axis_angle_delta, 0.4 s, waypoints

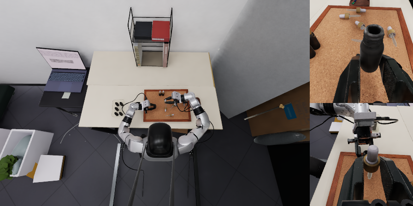R 306 -42 209, -4 93 -37, 100 5 4, 19. L 303 43 91, 15 -91 -38, -99 -16 -2, 22. Camera -28 23 1045, 36 2 -93, 1 -100 -1

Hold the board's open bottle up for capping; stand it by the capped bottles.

right position: -0.4 2.1 0.4; rotation: 0.56 0.83 0.02 1.8; gripper: 0.0
left position: -0.1 -2.7 1.0; rotation: -0.04 0.12 -0.99 8.7; gripper: 0.0
